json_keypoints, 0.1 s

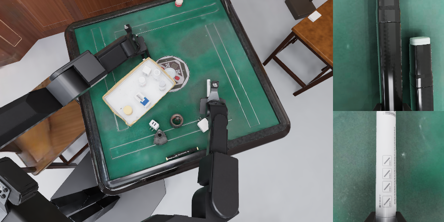R 621 -191 55, 43 28 -86, 55 -83 0, 14. L 651 233 24, 36 3 -93, 76 -58 28, 15. Camera 292 -211 926, 20 16 -97, 60 -80 -1
{"right": {"points": [569.7, -224.7, 157.9, 611.4, -176.5, 54.7, 630.1, -204.9, 54.7]}, "left": {"points": [607.2, 228.6, 135.9, 664.2, 222.4, 29.0, 637.2, 243.0, 19.3]}}

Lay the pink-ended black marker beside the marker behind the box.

{"right": {"points": [569.8, -224.7, 157.9, 613.0, -178.7, 54.9, 628.7, -202.4, 54.8]}, "left": {"points": [607.8, 226.9, 132.7, 663.2, 222.1, 25.3, 640.3, 239.7, 16.9]}}
